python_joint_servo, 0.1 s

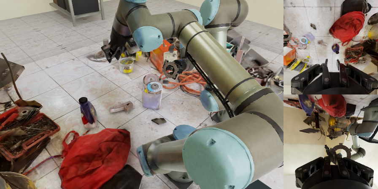R joints 61 -67 118 -18 -40 -214, 351 -37 321, -11 93 35, -99 -7 -13, 17. L joints 72 -127 111 -104 -83 -15, 375 288 485, 49 -1 -87, 1 100 -1, 36. Camera -252 719 884, 57 -54 -62, -68 -73 1
right.servo_j([1.070, -1.164, 2.052, -0.315, -0.699, -3.730])
right.gripper.move(0.017)
left.servo_j([1.262, -2.209, 1.938, -1.807, -1.442, -0.255])
left.gripper.move(0.036)

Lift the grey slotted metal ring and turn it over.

right.servo_j([1.136, -1.085, 2.001, -0.162, -0.744, -3.911])
right.gripper.move(0.000)
